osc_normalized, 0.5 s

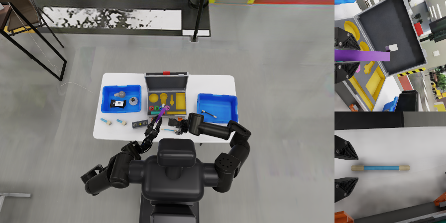R 304 -40 44, 3 28 -96, 100 -9 1, 33. L 362 102 165, 91 -31 -26, -39 -86 -32, 21. Camera 26 19 1330, 31 2 -95, 5 -100 0

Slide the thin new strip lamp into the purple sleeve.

[-0.009, -0.013, -0.068, 0.002, 0.009, 0.015, 0.38, 0.000, 0.000, 0.000, 0.000, 0.000, 0.000, 0.85]
